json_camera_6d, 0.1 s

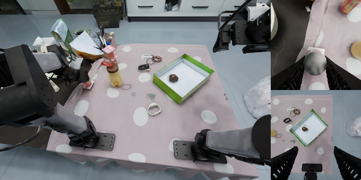R 317 -137 378, 7 12 99, 99 7 -8, 94. L -295 -64 651, 8 12 99, 100 3 -9, 49. Camera 551, -5 -57 -82
{"right": {"position": [0.317, -0.137, 0.378], "rotation": [0.078, -0.990, 0.120, 0.995, 0.069, -0.076], "gripper": 0.094}, "left": {"position": [-0.295, -0.064, 0.651], "rotation": [0.037, -0.992, 0.122, 0.996, 0.026, -0.089], "gripper": 0.049}}

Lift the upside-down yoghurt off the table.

{"right": {"position": [0.317, -0.136, 0.377], "rotation": [0.078, -0.990, 0.120, 0.995, 0.069, -0.075], "gripper": 0.094}, "left": {"position": [-0.273, -0.131, 0.601], "rotation": [-0.076, -0.997, -0.004, 0.987, -0.075, -0.143], "gripper": 0.044}}
